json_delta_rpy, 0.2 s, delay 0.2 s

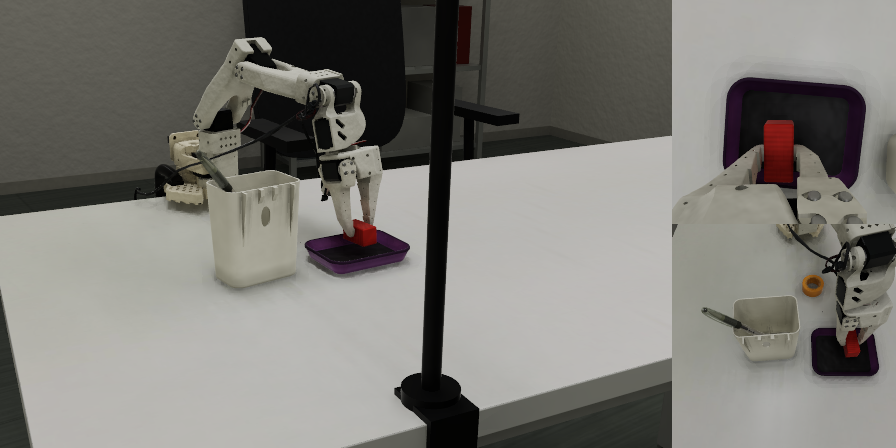R 284 61 40, 23 5 -97, 4 -100 -4, 19. Camera 1021 -453 335, -79 52 -31, 55 84 0

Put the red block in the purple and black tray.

{"arm": {"position": {"x": 2.3, "y": -1.5, "z": -5.0}, "rotation": {"roll": 0.0, "pitch": 0.2, "yaw": -0.3}, "grip": 0.00}}
